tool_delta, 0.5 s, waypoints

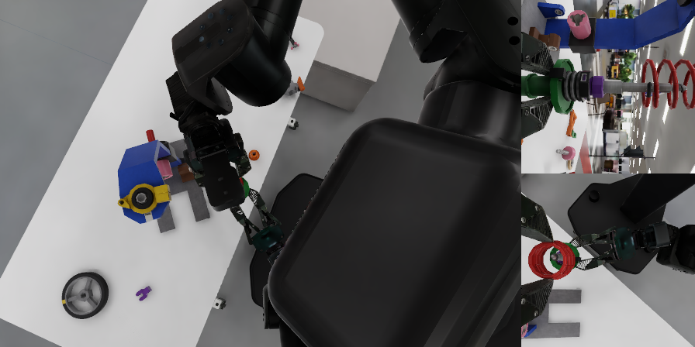R -69 642 105, 7 97 -23, -94 -1 -33, 45. L -59 846 102, -55 -1 84, 84 -2 55, 26. Camera 958, 0 98 18, 100 0 0

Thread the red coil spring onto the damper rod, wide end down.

R492496535501500500455 L500500500500500500474
